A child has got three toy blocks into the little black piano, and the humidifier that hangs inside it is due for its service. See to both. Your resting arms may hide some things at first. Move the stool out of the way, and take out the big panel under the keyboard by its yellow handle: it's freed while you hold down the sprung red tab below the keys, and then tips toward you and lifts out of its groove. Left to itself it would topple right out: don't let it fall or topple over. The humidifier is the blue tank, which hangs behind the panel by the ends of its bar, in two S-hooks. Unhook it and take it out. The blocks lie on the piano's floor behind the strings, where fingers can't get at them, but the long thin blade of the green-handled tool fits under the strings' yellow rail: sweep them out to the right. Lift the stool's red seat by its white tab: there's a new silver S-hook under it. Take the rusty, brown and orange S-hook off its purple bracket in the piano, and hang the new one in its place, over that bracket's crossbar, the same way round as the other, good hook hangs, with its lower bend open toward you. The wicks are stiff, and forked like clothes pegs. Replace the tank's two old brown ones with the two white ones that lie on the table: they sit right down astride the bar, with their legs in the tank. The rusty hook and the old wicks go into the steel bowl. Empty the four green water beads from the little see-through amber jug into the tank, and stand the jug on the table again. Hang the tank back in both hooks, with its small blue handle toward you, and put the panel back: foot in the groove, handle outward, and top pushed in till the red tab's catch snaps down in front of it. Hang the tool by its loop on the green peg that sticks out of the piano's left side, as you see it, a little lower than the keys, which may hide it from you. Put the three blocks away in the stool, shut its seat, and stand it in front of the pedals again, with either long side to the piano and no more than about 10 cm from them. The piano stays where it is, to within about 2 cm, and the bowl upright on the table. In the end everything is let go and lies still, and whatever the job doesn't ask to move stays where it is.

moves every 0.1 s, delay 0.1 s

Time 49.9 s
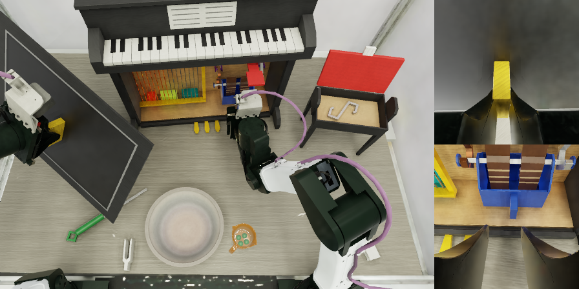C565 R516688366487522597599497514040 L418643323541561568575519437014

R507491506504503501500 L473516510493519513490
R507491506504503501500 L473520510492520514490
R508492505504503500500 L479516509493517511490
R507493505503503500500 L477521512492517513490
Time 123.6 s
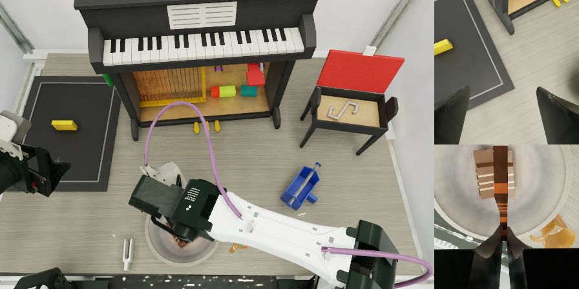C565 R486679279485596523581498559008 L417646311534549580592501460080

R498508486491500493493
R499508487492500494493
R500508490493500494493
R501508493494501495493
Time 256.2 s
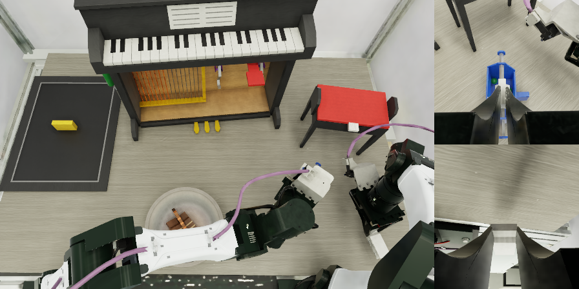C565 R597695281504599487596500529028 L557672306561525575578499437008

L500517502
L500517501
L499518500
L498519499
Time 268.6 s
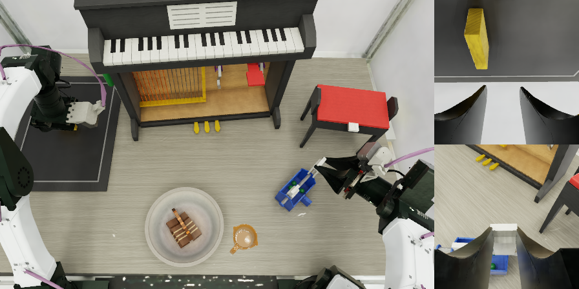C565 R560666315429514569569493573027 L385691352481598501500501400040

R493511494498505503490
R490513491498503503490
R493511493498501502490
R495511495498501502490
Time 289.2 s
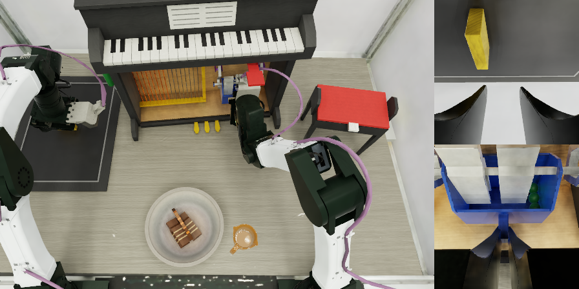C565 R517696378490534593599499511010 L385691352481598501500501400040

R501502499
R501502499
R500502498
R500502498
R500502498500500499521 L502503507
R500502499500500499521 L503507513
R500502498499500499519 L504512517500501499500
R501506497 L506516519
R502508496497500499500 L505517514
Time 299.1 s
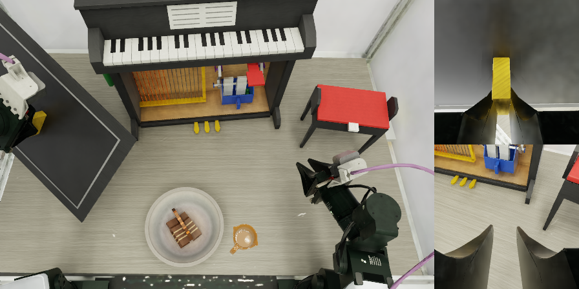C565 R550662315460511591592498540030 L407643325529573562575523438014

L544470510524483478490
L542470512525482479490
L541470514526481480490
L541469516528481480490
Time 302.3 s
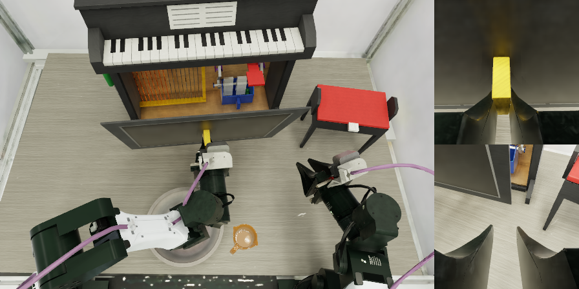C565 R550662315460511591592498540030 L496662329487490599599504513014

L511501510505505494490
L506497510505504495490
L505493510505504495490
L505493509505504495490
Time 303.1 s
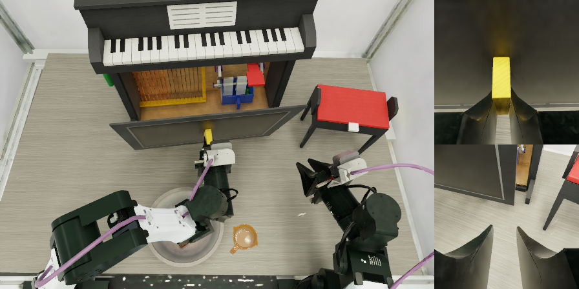C565 R550662315460511591592498540030 L496669333484491598599505516014

L507490505505505496490
L508487504505506495490
L509487503506506495490
L509487503505506495490
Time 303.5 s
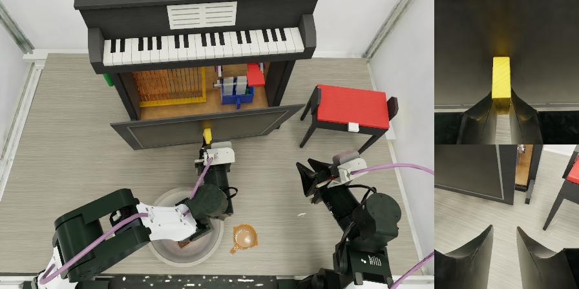C565 R550662315460511591592498540030 L496670334484491598598506517014

L509487503505506495490
L508488503505506496490
L507490502505505497490
L505492501503504497490
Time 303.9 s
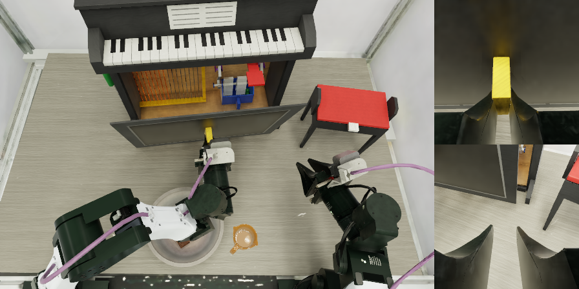C565 R550662315460511591592498540030 L497668335486489598599503515014

L503496500502503499490
L502499500
hold
hold
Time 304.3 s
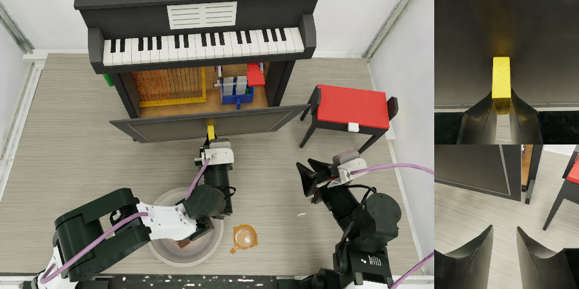C565 R550662315460511591592498540030 L498666335489487598599500511014

L498501500
L498501499
L498501500
L498501499
L499501499
hold
L499501499
L499503502
L499504505
L499505507
L500507509
L503506507
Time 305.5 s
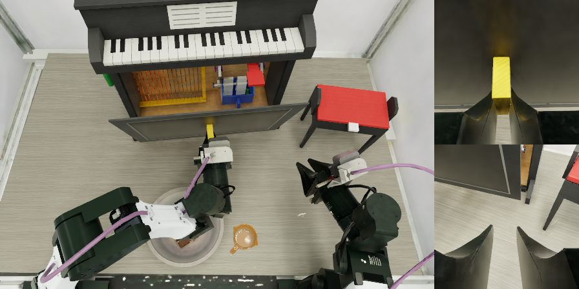C565 R550662315460511591592498540030 L497666336488487598599500512014

L505506504
L507506502
L507505502
L507505502
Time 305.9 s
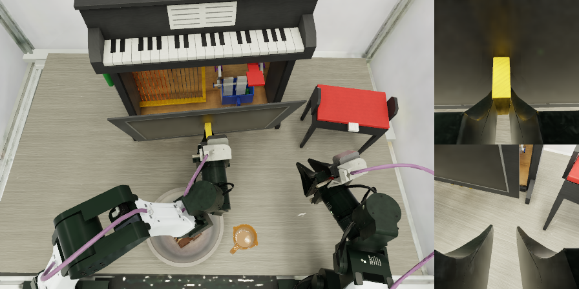C565 R550662315460511591592498540030 L497667337487487598599501513014

L507505502
L506505505
L504504508
L502502511501500499490
L499501514
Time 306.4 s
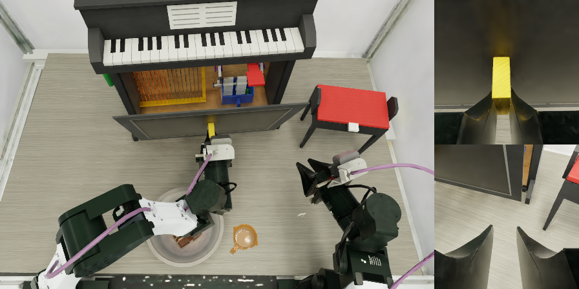C565 R550662315460511591592498540030 L499669338489487599599502511014

L498501515
L498500514502499499490
L499499514
L499498514
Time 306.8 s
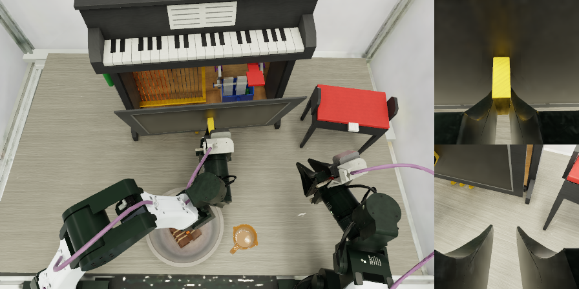C565 R550662315460511591592498540030 L498670342488487598599502512014

L498497514
L497496515
L498496515
L498498514
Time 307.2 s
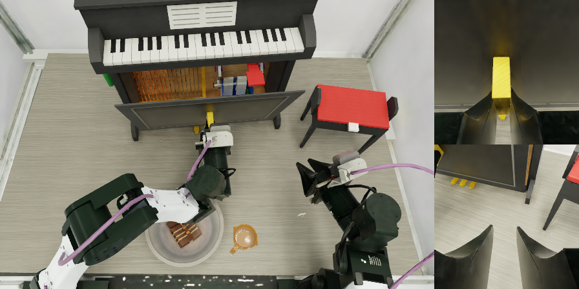C565 R550662315460511591592498540030 L498669347488486598599502513014

L498499513
L498499512
L497498512
L497497512
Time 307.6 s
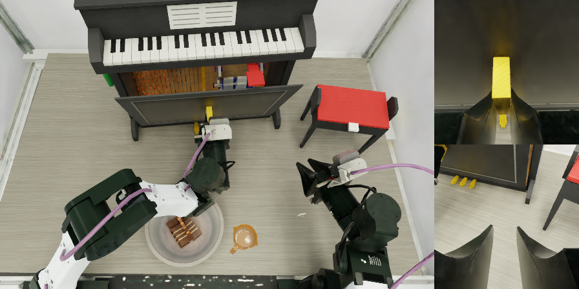C565 R550662315460511591592498540030 L497670351488486598599502512014

L498497508
L498497505
L499497502
L499497501
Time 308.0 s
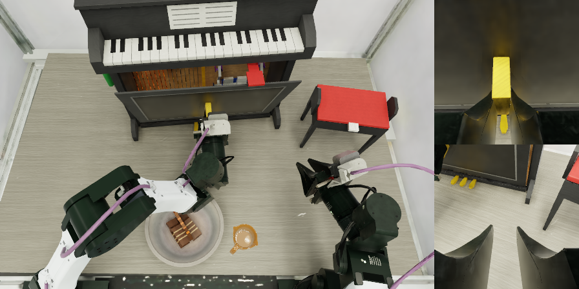C565 R550662315460511591592498540030 L496670353489486598599503512014

L499496501
L499496501
L498496501
L498497500
L498498500
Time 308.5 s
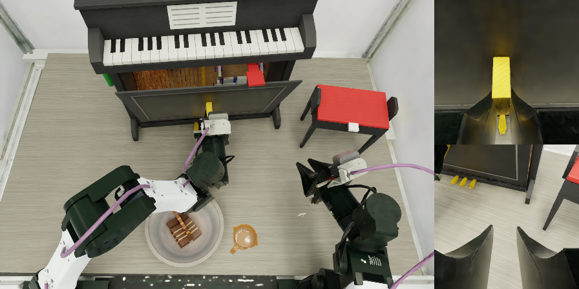C565 R550662315460511591592498540030 L497670353489486598599502511014

L498498500
L497501500
L497504500
L497506500
L497508500
L496509500
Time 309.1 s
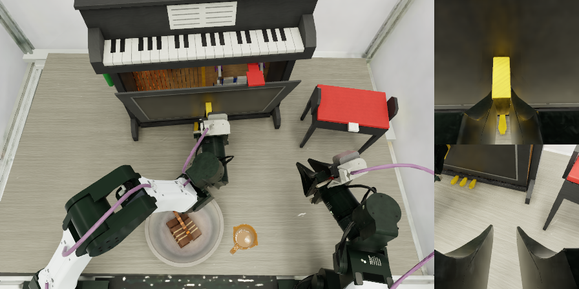C565 R550662315460511591592498540030 L497671354489486598599502512014

L496508500
L497506499
L497504499
L498503498
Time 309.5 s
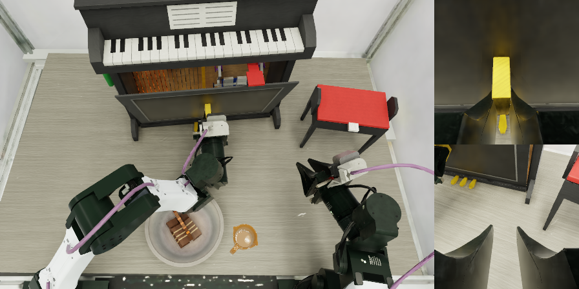C565 R550662315460511591592498540030 L496672354488486598599501512014

L498502498
L498502498
L498502498
L498502498
L498503498
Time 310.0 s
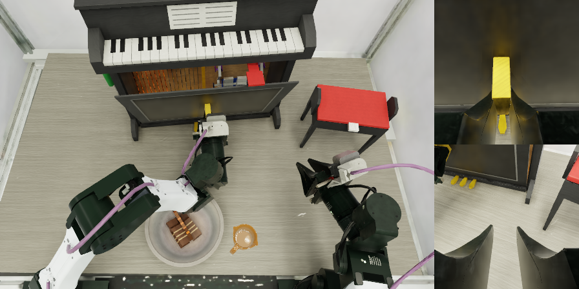C565 R550662315460511591592498540030 L496672354488485598599500512014

L498504498
L498504499
L498504499
L498504499
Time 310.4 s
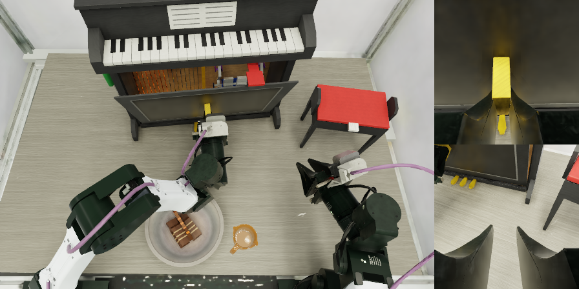C565 R550662315460511591592498540030 L496672354488485598599499512014

L499503499
L499503499
L499503499
L499503499
L499502499
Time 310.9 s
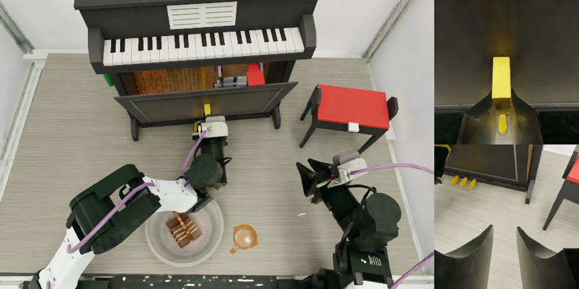C565 R550662315460511591592498540030 L496672354488485598599500512014

L499502500
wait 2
R508498504500502500510 L500501502497500500490
R517495508500505500510 L500501505494500500490
R529491514500508499508 L501500507493500500490
R538485519501511499500 L501500509491500500490
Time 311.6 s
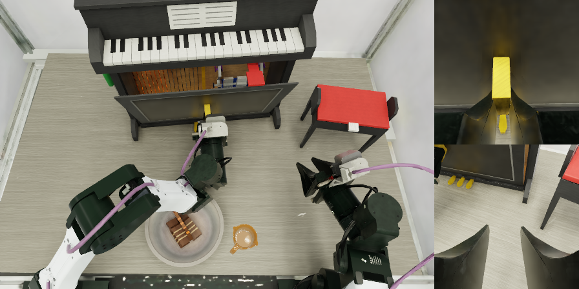C565 R553663316463512592593499537039 L496673354489486598599500512014

R533480518503509498500 L501501509491500500490
R533477518504508497500 L501501510491500500490
R534476518504508497500 L501502510491500500490
R538475519505509497500 L502502510491501500490
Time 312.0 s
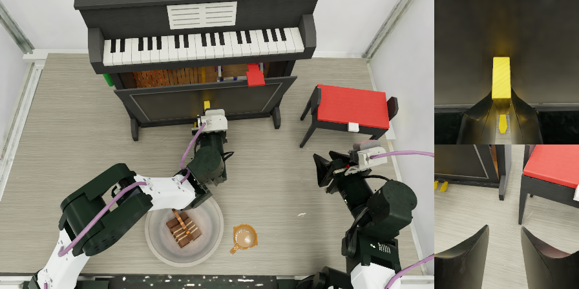C565 R564662322475516596597501525040 L496672356488491599599500512014

R540474520505510496500 L501502510490501500490
R540476520504510496500 L501503510490501499490
R539476519504510496500 L500503510490500499490
R542475520504511496500 L501503509490500499490
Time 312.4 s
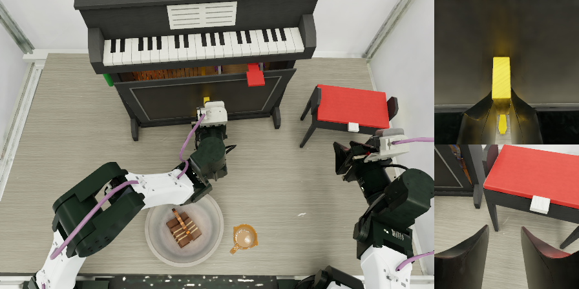C565 R576658327486515598599499514040 L496671358488496599599500512014

R545477520503512496500 L501503510490501499490
R545477520503513496500 L501503509490501500490
R547477520503514496500 L500503509491501500490
R547478519503514496500 L500504510491501499490
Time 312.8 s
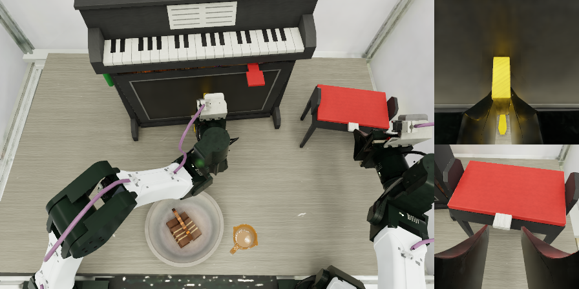C565 R588654334496515599600498504040 L495671360487502599599500513014

R547478519503514496500 L500504510491501499490
R549478519502514496500 L500503511491501499490
R548478519502515496500 L500503511491502499490
R547478517502514496500 L499504511491502499490
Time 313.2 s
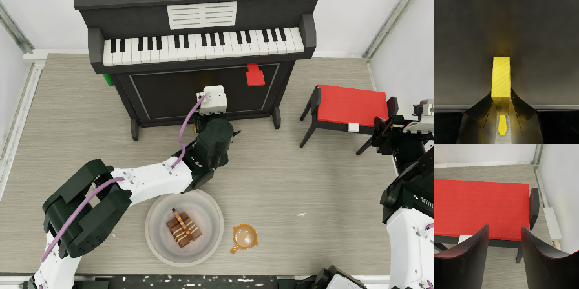C565 R600651340509515598600497492040 L495670362486507599599500514014

R535483511502511497500 L500504509493502499490
R523487505502507497500 L499503512493502499490
R514490501502505497500 L498503515493502499490
R510490500502503498500 L497503518492503499490
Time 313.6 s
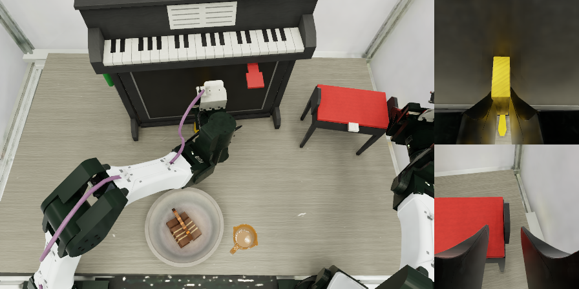C565 R608648343517515597598495483040 L495670363486511598599501514014

R509490501502502498500 L496502520492502499490
R508490501502502498500 L496502518494502499490
R508490501502502498500 L496503514496502499490
R507492501502502498500 L497503511497501499490
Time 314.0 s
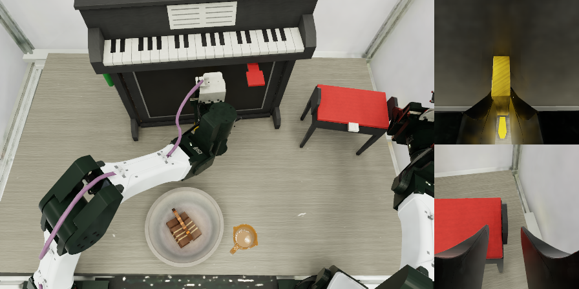C565 R609647343519515597598495482040 L495670366487516598599501513014

R505495500 L497503511
R502499500 L497503511
L497503511
L497503511
